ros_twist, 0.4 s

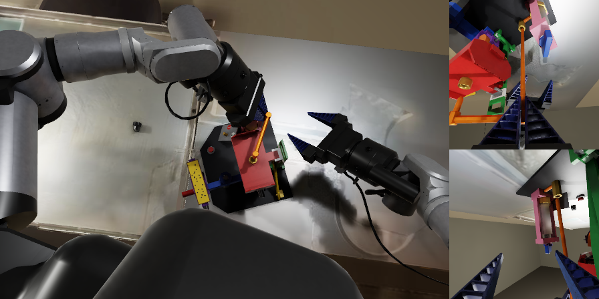R 461 -90 154, 32 79 -52, -92 39 3, 79. L 416 4 244, 2 -50 -87, 100 3 1, 8. Camera 140 -1 973, 23 9 -97, 35 -94 0

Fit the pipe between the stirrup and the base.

right_twist: {linear: {x: 0.000, y: 0.000, z: 0.000}, angular: {x: 0.00, y: 0.00, z: 0.00}}
right_gripper: {position: 0.079}
left_twist: {linear: {x: -0.001, y: 0.001, z: -0.014}, angular: {x: 0.00, y: 0.00, z: 0.00}}
left_gripper: {position: 0.000}
